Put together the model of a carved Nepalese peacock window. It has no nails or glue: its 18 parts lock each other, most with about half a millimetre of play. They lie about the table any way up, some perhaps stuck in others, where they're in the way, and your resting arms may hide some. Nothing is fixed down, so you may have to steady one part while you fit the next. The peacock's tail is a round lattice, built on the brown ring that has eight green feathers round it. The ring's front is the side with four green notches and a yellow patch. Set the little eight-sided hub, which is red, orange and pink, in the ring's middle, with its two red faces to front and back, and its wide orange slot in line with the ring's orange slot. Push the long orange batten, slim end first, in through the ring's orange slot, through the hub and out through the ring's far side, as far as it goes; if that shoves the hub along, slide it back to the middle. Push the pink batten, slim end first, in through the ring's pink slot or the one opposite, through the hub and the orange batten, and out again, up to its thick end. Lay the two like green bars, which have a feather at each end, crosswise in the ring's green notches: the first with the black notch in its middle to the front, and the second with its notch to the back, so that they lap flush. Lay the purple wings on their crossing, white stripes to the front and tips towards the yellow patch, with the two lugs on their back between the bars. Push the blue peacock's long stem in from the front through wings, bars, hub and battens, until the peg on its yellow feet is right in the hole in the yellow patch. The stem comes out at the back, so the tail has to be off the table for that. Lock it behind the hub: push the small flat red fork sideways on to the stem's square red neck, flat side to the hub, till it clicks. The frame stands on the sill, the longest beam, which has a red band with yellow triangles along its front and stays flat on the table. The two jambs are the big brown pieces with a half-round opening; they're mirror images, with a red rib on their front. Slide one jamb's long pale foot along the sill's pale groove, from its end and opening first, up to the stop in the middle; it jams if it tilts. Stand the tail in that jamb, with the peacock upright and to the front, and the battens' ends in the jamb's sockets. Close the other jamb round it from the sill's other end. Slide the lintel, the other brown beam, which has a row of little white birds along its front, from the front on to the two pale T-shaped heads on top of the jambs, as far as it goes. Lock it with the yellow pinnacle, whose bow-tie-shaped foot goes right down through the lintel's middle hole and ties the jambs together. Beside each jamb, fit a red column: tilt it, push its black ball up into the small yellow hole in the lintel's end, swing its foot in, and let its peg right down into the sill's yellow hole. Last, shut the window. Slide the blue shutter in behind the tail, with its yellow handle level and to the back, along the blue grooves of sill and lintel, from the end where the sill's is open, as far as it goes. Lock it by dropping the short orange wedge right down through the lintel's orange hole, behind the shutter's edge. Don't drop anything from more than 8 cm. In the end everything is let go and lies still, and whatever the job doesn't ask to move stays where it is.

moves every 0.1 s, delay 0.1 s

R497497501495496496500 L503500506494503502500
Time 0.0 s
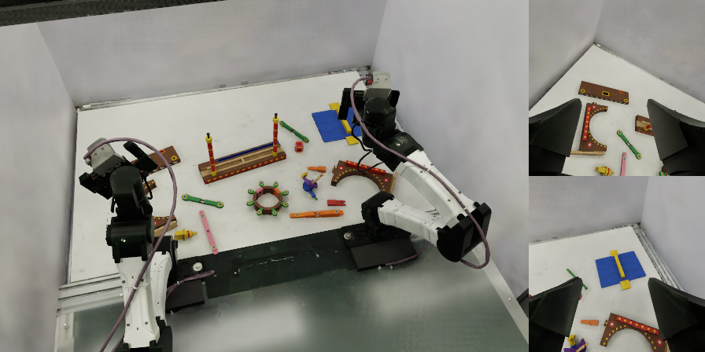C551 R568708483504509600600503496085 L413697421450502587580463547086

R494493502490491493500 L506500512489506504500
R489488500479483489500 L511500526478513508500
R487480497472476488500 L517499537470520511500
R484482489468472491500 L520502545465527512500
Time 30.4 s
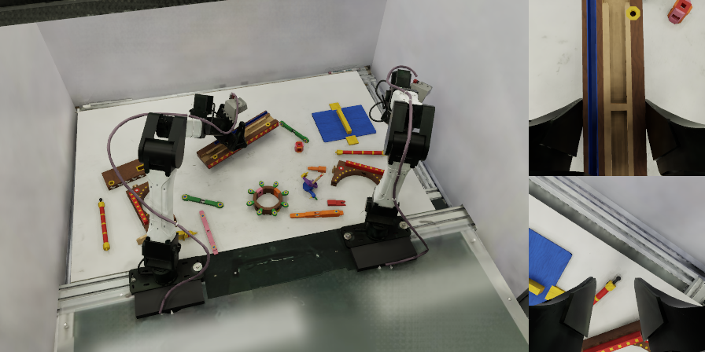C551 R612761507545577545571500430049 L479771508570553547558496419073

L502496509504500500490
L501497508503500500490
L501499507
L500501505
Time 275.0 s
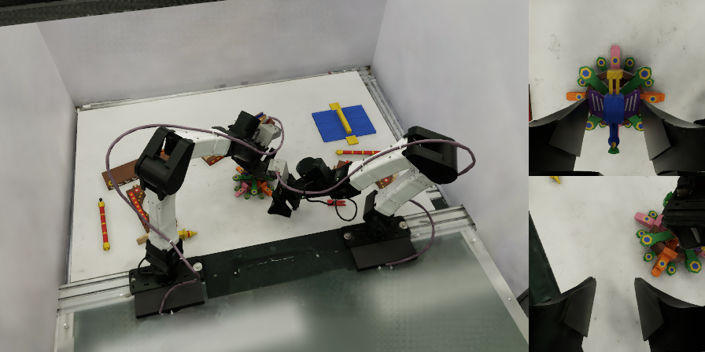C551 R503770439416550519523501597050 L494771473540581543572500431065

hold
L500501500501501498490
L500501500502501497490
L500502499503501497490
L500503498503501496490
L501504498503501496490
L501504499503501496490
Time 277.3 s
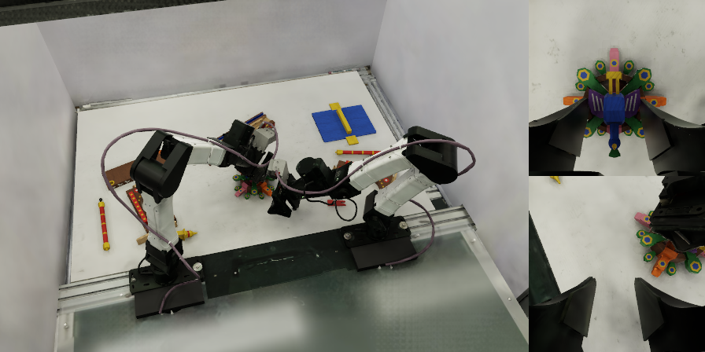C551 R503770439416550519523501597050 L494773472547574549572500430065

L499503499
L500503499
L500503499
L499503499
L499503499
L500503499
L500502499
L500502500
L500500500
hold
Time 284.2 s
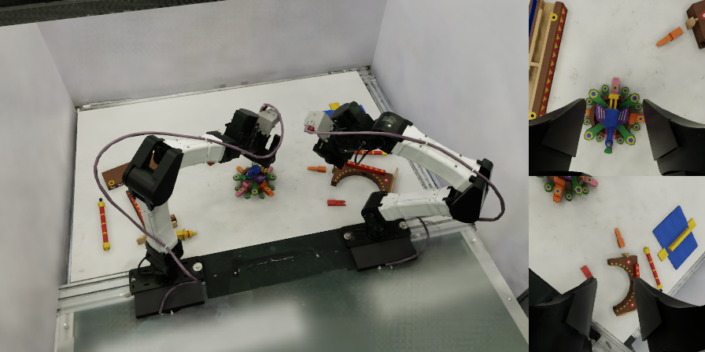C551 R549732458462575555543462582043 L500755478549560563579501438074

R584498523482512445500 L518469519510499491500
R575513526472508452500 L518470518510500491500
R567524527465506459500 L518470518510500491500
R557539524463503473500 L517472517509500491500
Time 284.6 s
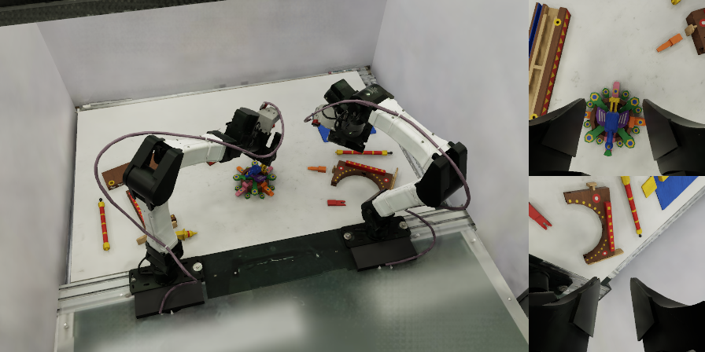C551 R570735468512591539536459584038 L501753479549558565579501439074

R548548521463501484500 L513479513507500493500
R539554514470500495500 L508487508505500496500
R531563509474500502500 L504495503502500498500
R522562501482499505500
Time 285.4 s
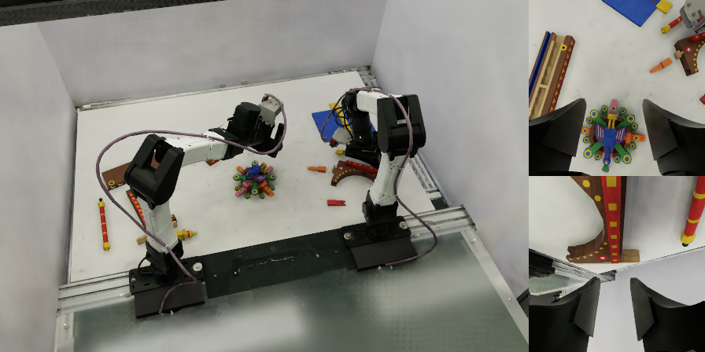C551 R590769476527596490537499593038 L505747483553549569579500439074

R504509496
R504503495
R504502492497501500500
R504501490496501500500
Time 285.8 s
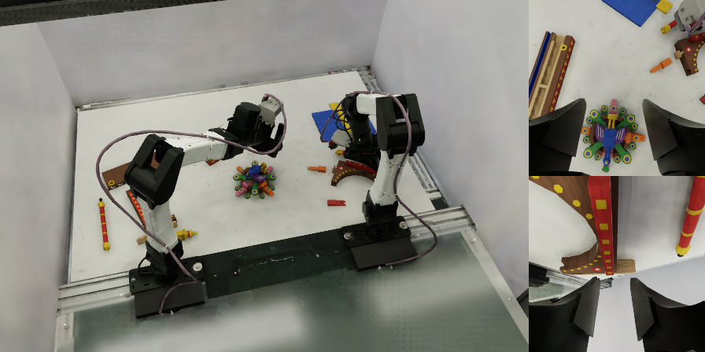C551 R590772477526596493536497593038 L505747483553549569579500439074

R505501489495501500500
R504500490496501499500
R503499491496501499500
R502499492496500499500
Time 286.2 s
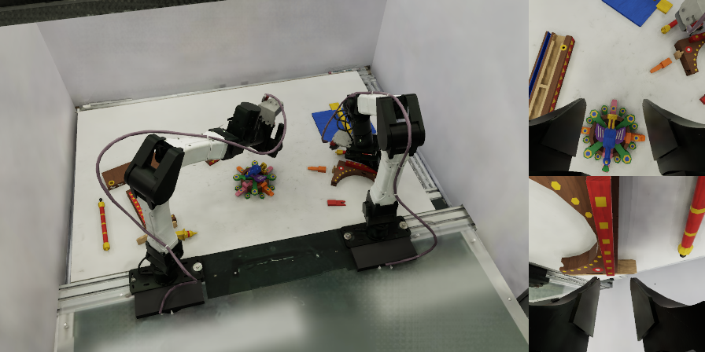C551 R591773477526596492537498593038 L505747483553549569579500439074

R501498494
R501499496
R501499498
hold
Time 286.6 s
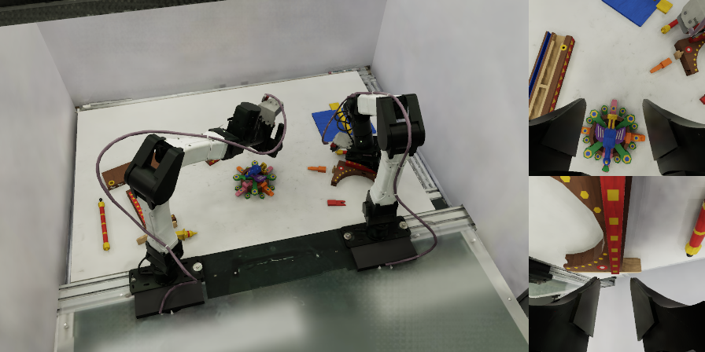C551 R591772475526596489537501593038 L505747483553549569579500439074

hold
hold
hold
hold
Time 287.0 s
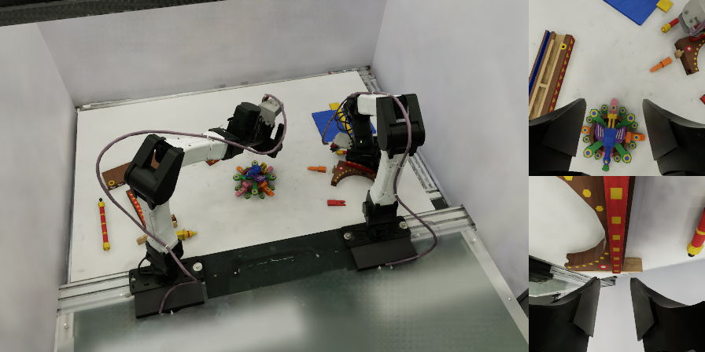C551 R591772474526596488537501593038 L505747483553550569579500439074

hold
R500501501
R501501501
R501506501
R502509500
R502509500
R502510502
R502510504
R502511505
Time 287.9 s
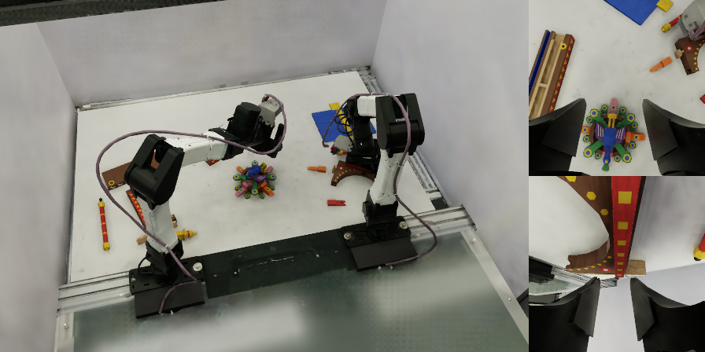C551 R591774473526595487537503593038 L505747483553550569579500439074

R502512504
R502511505
R501510505503500500500
R501507505503500500500
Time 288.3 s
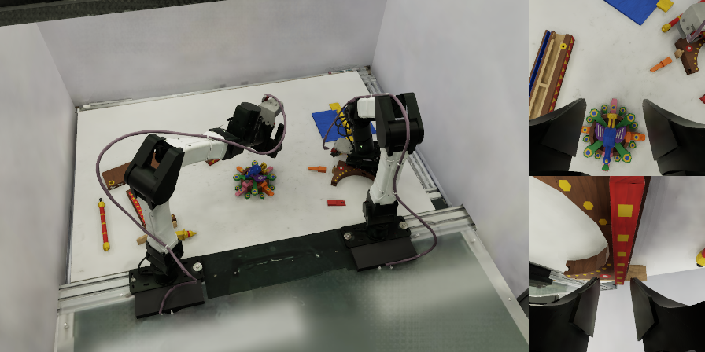C551 R592777473526595486537503593038 L505747483553550569579500439074

R501505505503500500500
R501504505
R501503504
R500503503
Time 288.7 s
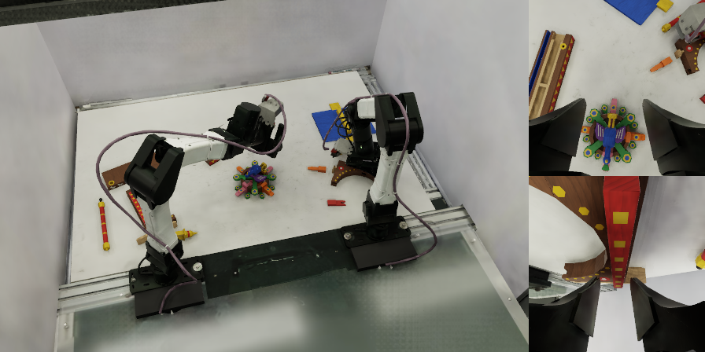C551 R592778473526596487537503593038 L505747483553550569579500439074

R500503503
R500502503
R500501503
R500500502
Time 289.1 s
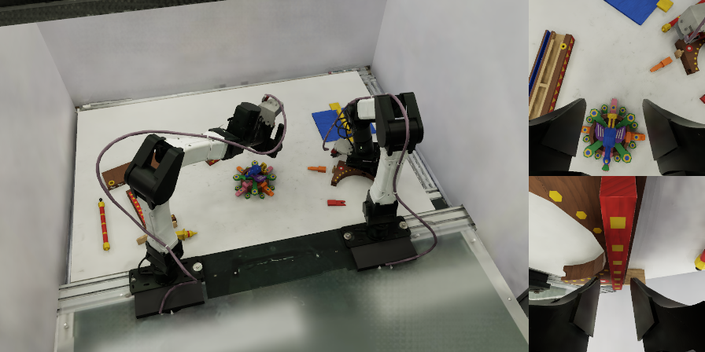C551 R592778474526596488537502593038 L505747483553550569579500439074

hold
hold
R501500499500500499461
R501500499500500499461
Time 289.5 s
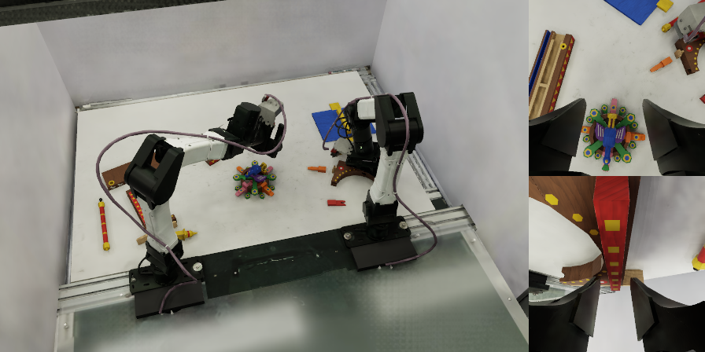C551 R592779474526596489537501593032 L505747483553550569579500439074

R501500500500500499474
R500499500500500500489
R500499500500500500488
R500499500500500500488
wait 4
R500490500 L492504506500498500500
R500480500 L484509513500496500500
R497464503502501501490 L469519522500492500500
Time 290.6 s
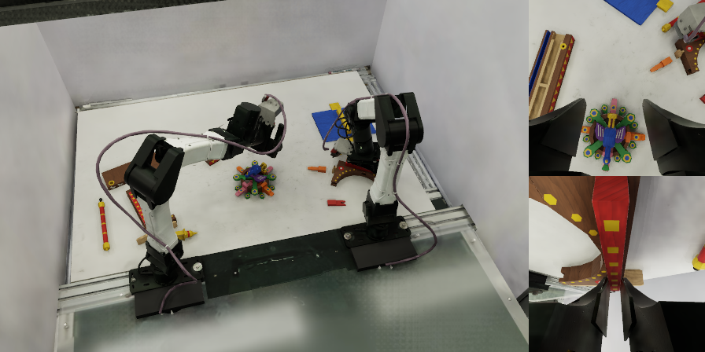C551 R592779474526596488537501593012 L505747483552550569580500440074

R495449506505502502490 L455529531500488500500
R483440527517507508490 L450534531500486500500
R472439541525512513490 L451536525500487500500
R460452555530516520490 L464528516500491500500
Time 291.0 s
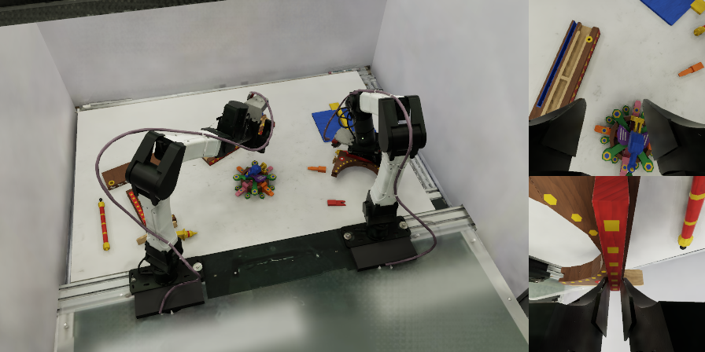C551 R590765480523597498540492591012 L491755493542551575587500451074

R452465564532518525490 L473520512501494499500
R447476571532517529490 L484512507502496499500
R443480580534516531490 L491509502
R440481589535514533490 L495510498
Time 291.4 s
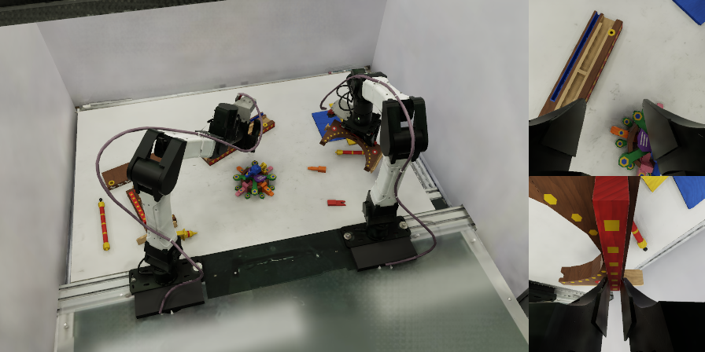C551 R582759492509598517554481582012 L485757496538550578590500456074

R438481595535513534490 L496510497
R435479598535510536490 L496511496
R433474600536508537490 L496511496
R431469602537505538490 L496510496
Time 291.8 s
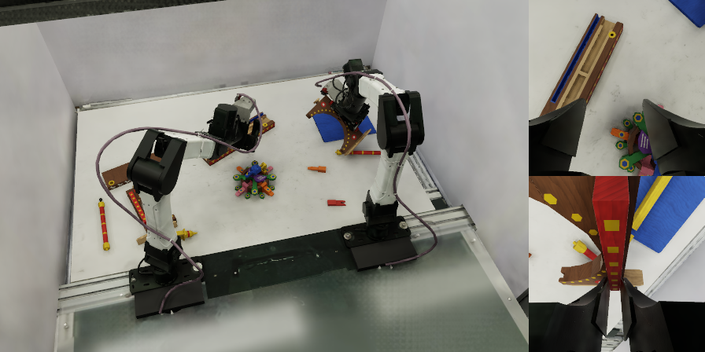C551 R569761514489591541571479567012 L485758496538549578590500456074

R428464602538503540490 L497506499
R425462601539500541490 L498502501
R422459599540498543490 L498500501
R420461588539494543490
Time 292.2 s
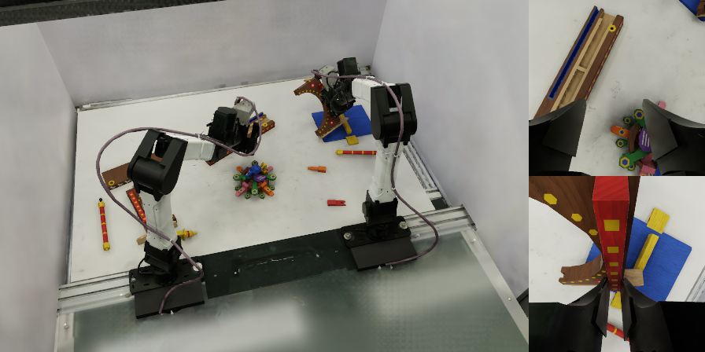C551 R557764532472576558580485559012 L484760496538549578590500456074

R420463576538491542490
R425468555534489538490
R430472537530489533490
R440474518525490525490
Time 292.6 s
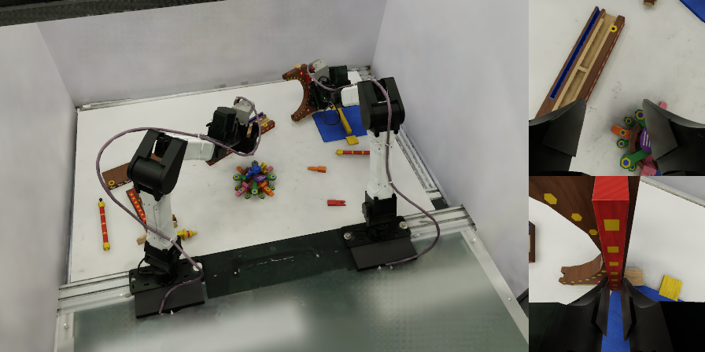C551 R538770550450549572582498558012 L484760496538549578590500457074

R447473508521491519490
R456475500517492514490
R463478497514493511490
R472477500512494509490
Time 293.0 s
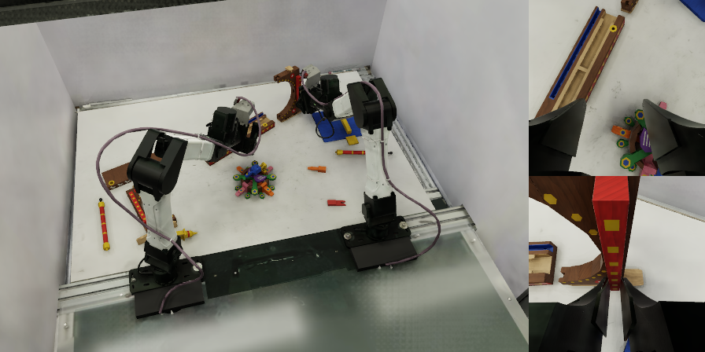C551 R529771550444538574580501560012 L484760496538549578590500457074

R479476503511496508490
R483476505510496507490
R485476505509496507490
R485476506509496507490
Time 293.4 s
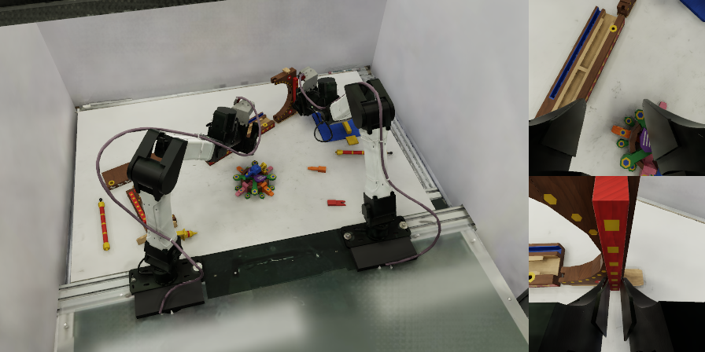C551 R527772549442536574579501561012 L484760496538549578590500457074

R485476506509496507490
R486476506509496506490
R487477506509497506490
R491478506509498504490
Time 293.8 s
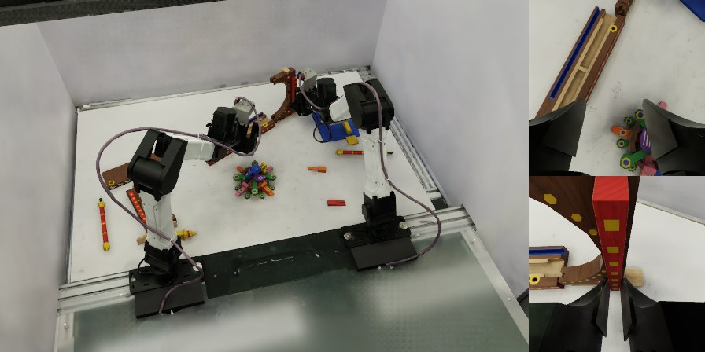C551 R525771549440533573578502563012 L484760496538549578590500457074

R496481507508499503490
R499487505506500502490
R501491504503500501490
R502495503
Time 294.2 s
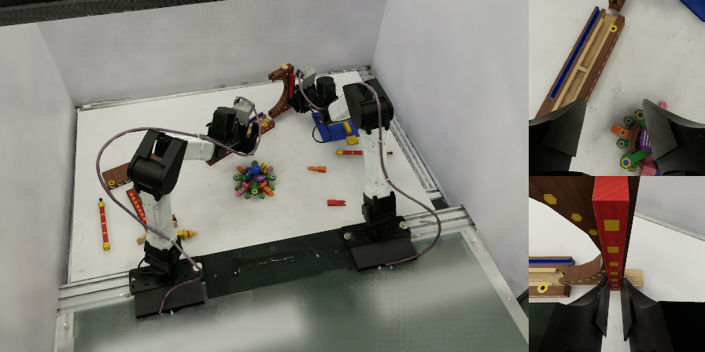C551 R523766550438526574577501564012 L484760496538549578590500457074

R502498501
R501499501
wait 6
R498501499
R495503497
R496503497
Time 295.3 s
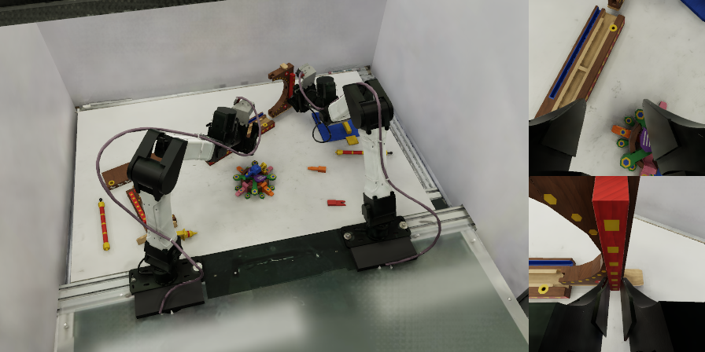C551 R522766550437526574576501565012 L484760496538549578590500457074

R495504496
R494506495499500501490
R494507494
R494508494
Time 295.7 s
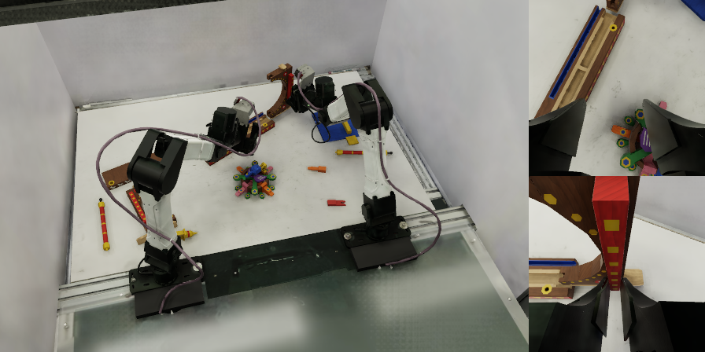C551 R521766550437526573576501565012 L484760496538550578590500457074

R494510493
R495511493
R498511494
R501512495
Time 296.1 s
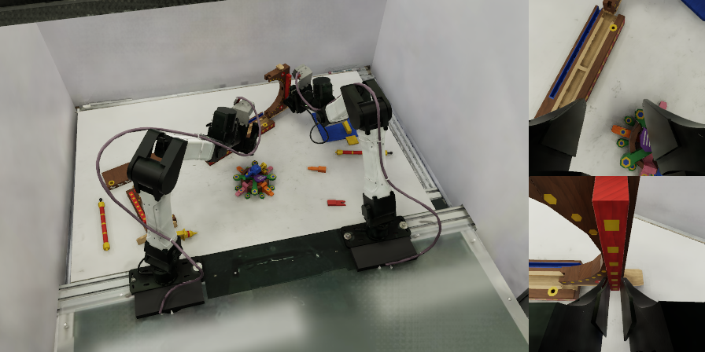C551 R519766549436525572575502566012 L484760496538550578590500457074

R503513496
R503513496
R502512496
R501510497
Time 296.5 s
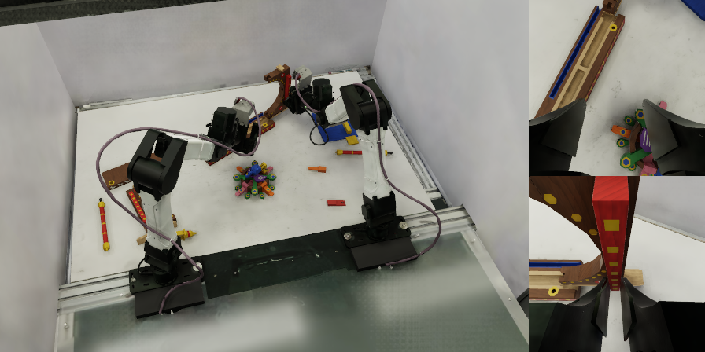C551 R519766548436524573576502565012 L484760496538550578590500457074

R501510498
R501510498
R501509497497500498490
R501509497497499498490
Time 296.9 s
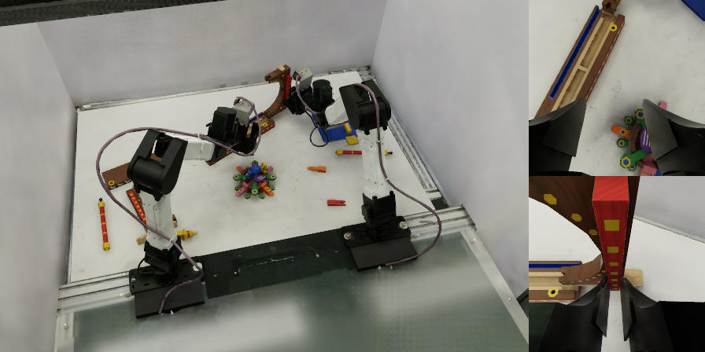C551 R519766548437523574576502565012 L484760496538550578590500457074

R501509497497499498490
R501509497497499498490
R501509497497499498490
R501509497497499498490
R501509497497500498490
R501508497497499498490
R501508497497499498490
R501508497497500498490
R504506499497500498490
R506503501497501498490
R505504500498501498490
R503505499
R500507497
R499509497498500498490
R499509497
R500510496497500498490
R500510496497500498490
R500510496497500498490
R500510496497500498490
R500510496497500498490
R500510497498500498490
R500509497
R500509497
R500509497
R500509497
R500508497
R500508497
R500508497
R500508497
R500508497
R500508497
R503506499
R506503500498501498490
R505505500498501498490
R504506499497501498490
R502508497497500498490
R500510496497500498490
R500511496497500498490
R500511496498500498490
R500511496498500498490
R500511496497500498490
R500511496497500498490
R500511496498500498490
R500511496498500498490
R500511496497500498490
R500511496497500498490
R500511496498500498490
R500510496498500498490
R500510496498500498490
R500511496497500498490
R500511496498500498490
R503508498498500498490
R505505500498501498490
R505505499498501498490
R504506499497501498490
R502508498498500498490
R500510497498500498490
R499511496498500498490
R500511496497500498490
R500511496498500498490
R500511496498500498490
R500510496498500498490
R500510496498500498490
R500510496498500498490
R500510496498500498490
R500511496497500498490
R500511496498500498490
R500511496498500498490
R500511496497500498490
R500510496498500498490
R500511496498500498490
R503508498498500498490
R505505500498501498490
R505505499498501498490
R504506499498501498490
R502508498498500498490
R500510496498500498490
R500511496498500498490
R500511496498500498490
R500511496498500498490
R500510496498500498490
R500510496498500498490
R500511496498500498490
R500511496498500498490
R500510496498500498490
R500510496498500498490
R500511496498500498490
R500511496498500498490
R500510496498500498490
R500510496498500498490
R500511496498500498490
R503508498498501498490
R505504500498501498490
R505505499498501498490
R504506499498501498490
R502508498498500498490
R500510496498500498490
R500511496498500498490
R500510496498500498490
R500510496498500498490
R500510496498500498490
R500510496498500498490
R500511496498500498490
R500510496498500498490
R500510496498500498490
R500510496498500498490
R500511496498500498490
R500510496498500498490
R500510496498500498490
R500511496498500498490
R500511496498500498490
R503507498498501498490
R505504500498501498490
R505505499498501498490
R504506499498501497490
R502508497497501498490
R500510496498500498490
R500511496498500498490
R500511496498500498490
R500511496498500498490
R500511496498500498490
R500511496498500498490
R500511496498500498490
R500511496498500498490
R500511496498500498490
R500511496498500498490
R500511496498500498490
R500511496498500498490
R500511496498500498490
R500511496498500498490
R500511496498500498490
R503508498498501498490
R505505500498501498490
R505505499498501497490
R504506499498501497490
R502508497498501498490
R500510496498500498490
R500511496498500498490
R500511496498500497490
R500511496498500497490
R500511496498500498490
R500511496498500498490
R500511496498500498490
R500511496498500498490
R500511496498500497490
R500511496498500498490
R500511496498500498490
R500511496498500498490
R500511496498500497490
R500510496498500498490
R500511496498500498490
R501507497498501498490
R501503497498501498490
R502499498498501498490
R503495498498501498490
R503496497497501498490
R503496495498501498490
R503496496498501498490
R503496496
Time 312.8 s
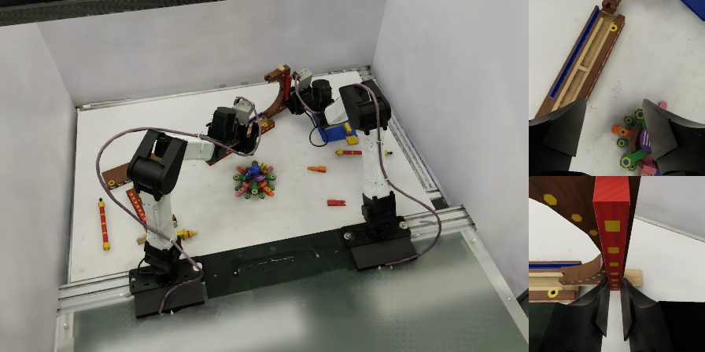C551 R519766548438524574577502564012 L484760496538550578590500457074

R503496496
R503496496
R503496496
R503497496
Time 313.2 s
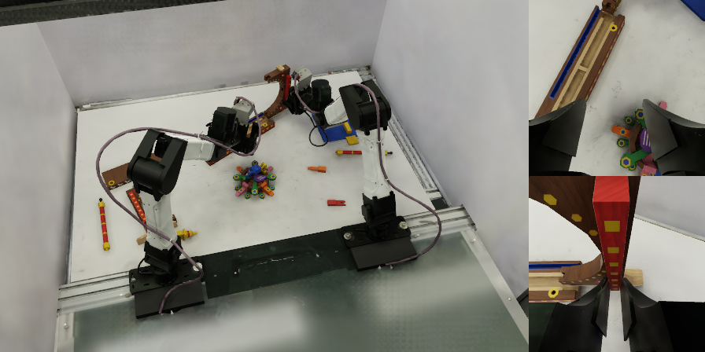C551 R519766548438525575577502563012 L484760496538550578590500457074

R503497497
R502497498
R500489503503499502490
R499487504504499503490
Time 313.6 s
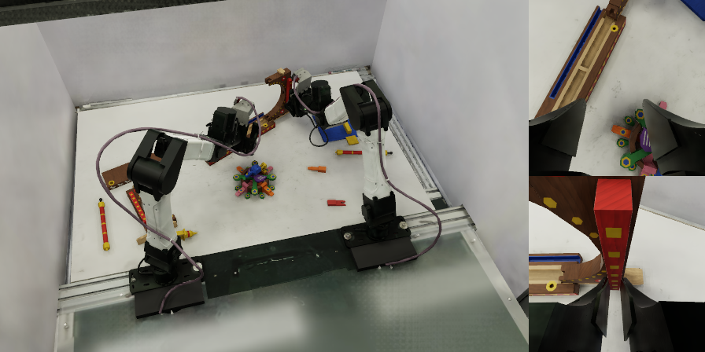C551 R520769546440530574578501563012 L484760496538550578590500457074

R498487504504499503490
R497487503503499503490
R497488502503499503490
R498492503502497502490
R499496504501496501490
R497497502500496501490
R495499502500495500490
R492498500500496500490
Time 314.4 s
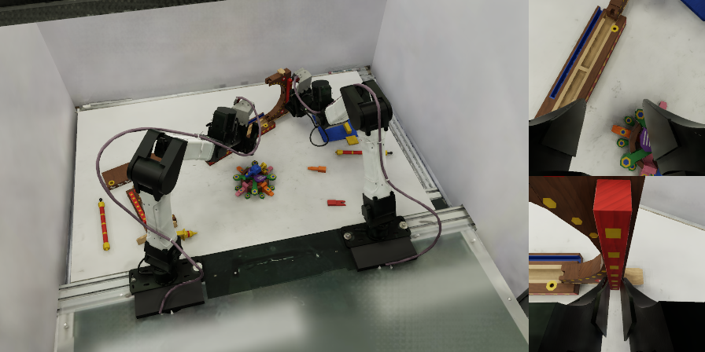C551 R520769546439530573577501564012 L484760496538550578590500457074

R489498497500496500490
R489498497500496501490
R489498497500497501490
R487499495500496501490
R485499494500496501490
R483498492500496501490
R481498490500496501490
R480499490499496501490
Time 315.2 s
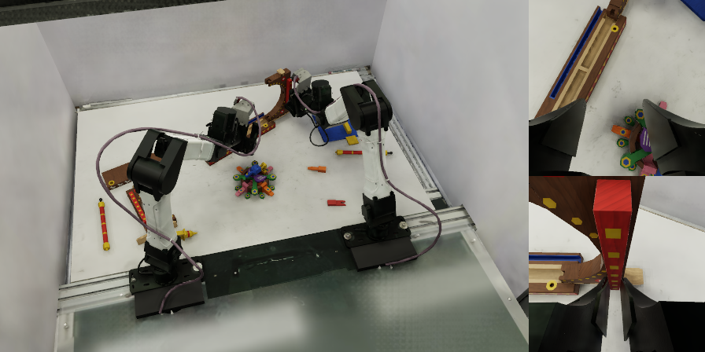C551 R520769546439530573577501564012 L484760496538550578590500457074

R481499491499496501490
R485499493499497502490
R488499494
R488499495
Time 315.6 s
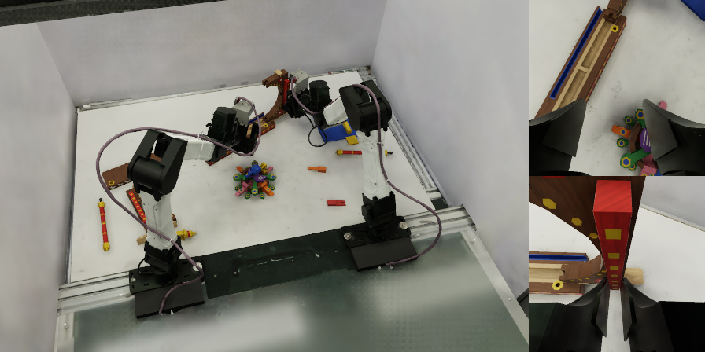C551 R518769545438531572576500565012 L484760496538550578590500457074

R488499495
R489499495
R491499496
R495499498
R495499499
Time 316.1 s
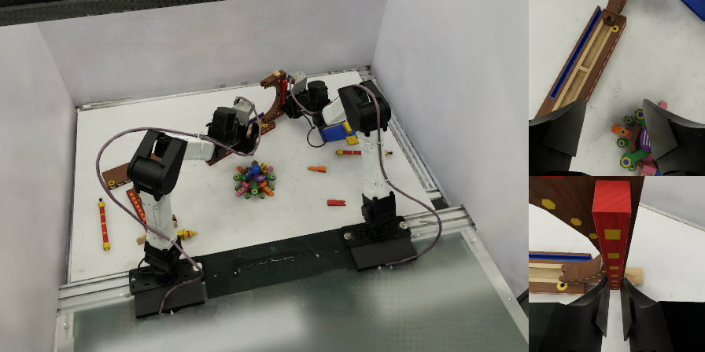C551 R516769544437531571575500566012 L484760496538550578590500457074

R495499499
R496499499
R496499499
R496499499
R496499499
R496499499
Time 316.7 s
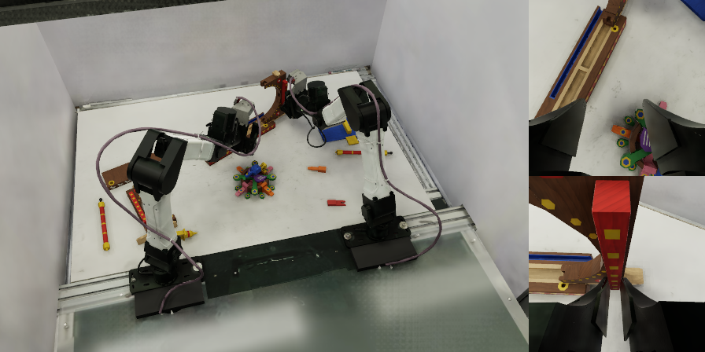C551 R516769544437531571575502566012 L484760496538550578590500457074

R497498500
R497498500
R497499500
R497498500
R497499500
R497498500
R497499500
R497499500
R498498500
R498499500
R498499500501499500518
R498498500501499500518
R498499500501499500517
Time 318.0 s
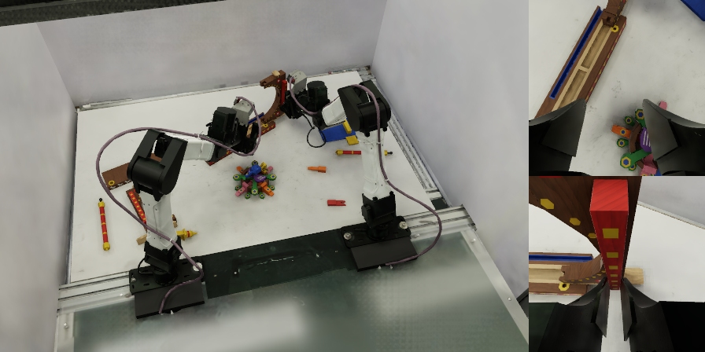C551 R514769543435531570574503567028 L484760496538550578590500457074

R505499504
R507499505
R507499505
R506499505
R506499505
R506499504
R506499504
R506499504
R506499504
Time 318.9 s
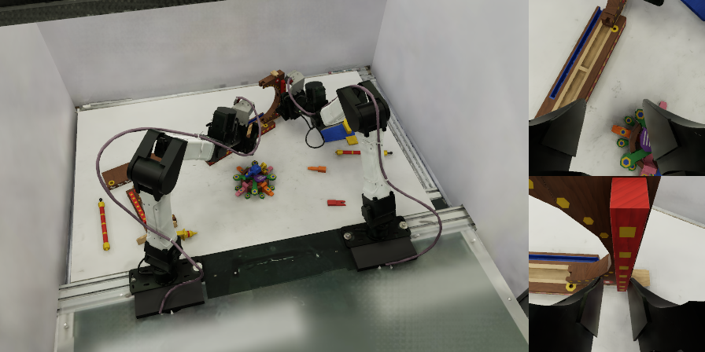C551 R513769542435530569573503568030 L484760496538550578590500457074

R506499505
R506499505501503499500
R506499505501503499500
R505499504501503499500
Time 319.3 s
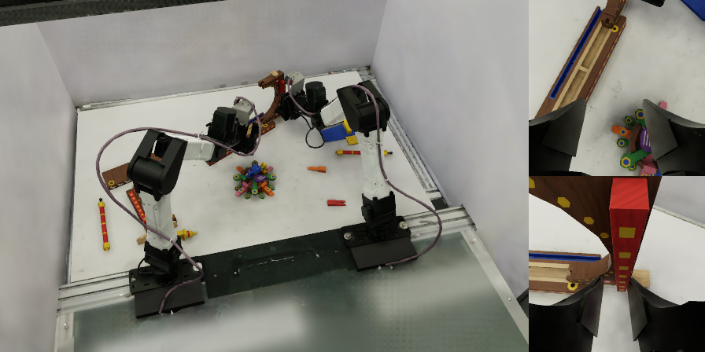C551 R513769542434530569573503569030 L484760496538550578590500457074

R505499504501503499500
R504499504501503499500
R504499504501503499500
R504499504
R504499504
R503499503
R503499503
R503499503
R502499503
R502499502
R501499502
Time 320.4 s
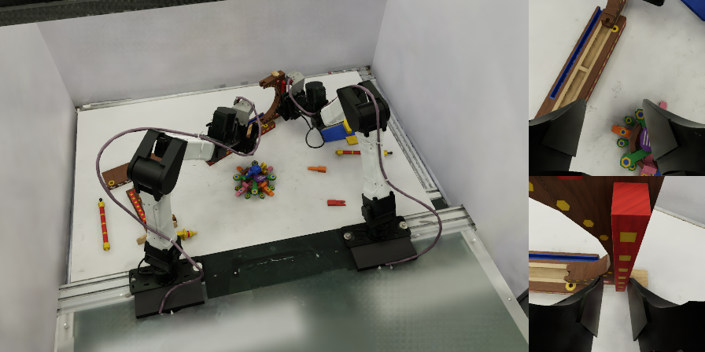C551 R513769542435531569573502568030 L484760496538550578590500457074

hold
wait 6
R505491495
R510484489
R518471480
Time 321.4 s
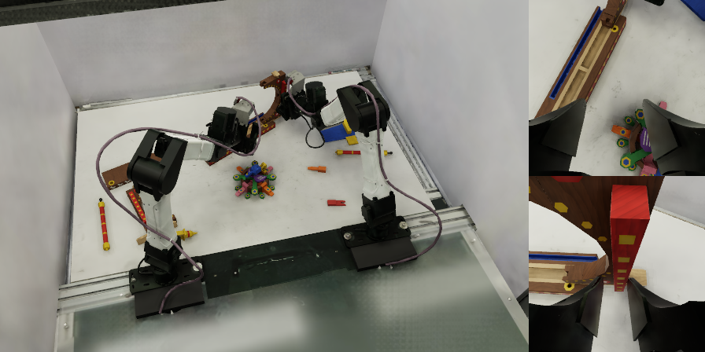C551 R514769543436531570574502567030 L484760496538550578590500457074

R525458471
R529439471502496504500
R529428475503493507500
R523439490502488508500
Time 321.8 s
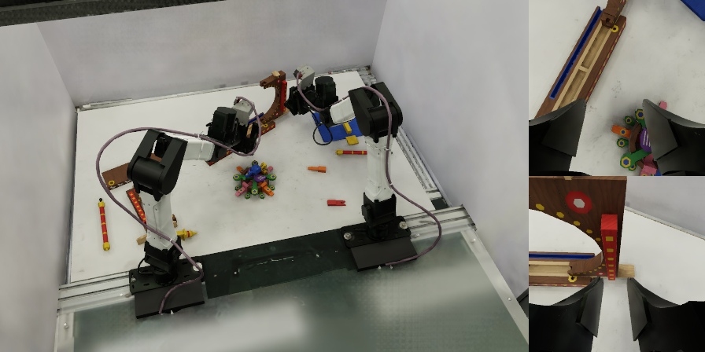C551 R523751539436524573575500566030 L484760496538550578590500457074

R516456500500484508500
R505476511498482507470
R499484517498481507470
R497499520497481506480
